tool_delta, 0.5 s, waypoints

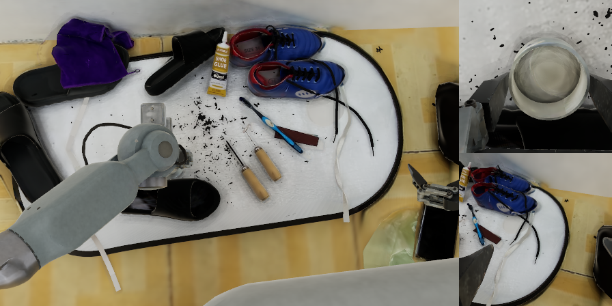R 359 970 244, -29 57 77, 93 -1 36, 101. L -132 1180 280, -1 98 17, 100 0 4, 68. Camera 1203, 0 97 25, 100 0 0

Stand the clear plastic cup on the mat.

L502500494500500500495
